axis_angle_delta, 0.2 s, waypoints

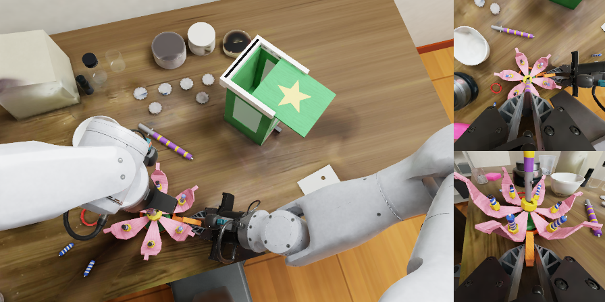R 227 -12 32, 37 68 -63, 88 -48 0, 13. L 269 62 192, -1 0 -100, -59 -81 1, 13. Camera 142 -34 870, 26 -11 -96, -27 -96 4

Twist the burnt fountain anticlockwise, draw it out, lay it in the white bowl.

right position: 0.1 -0.1 0.0; rotation: -0.12 -0.64 -0.76 0.1; gripper: 0.0
left position: 0.1 -0.1 0.2; rotation: -0.59 -0.81 -0.02 0.4; gripper: 0.0
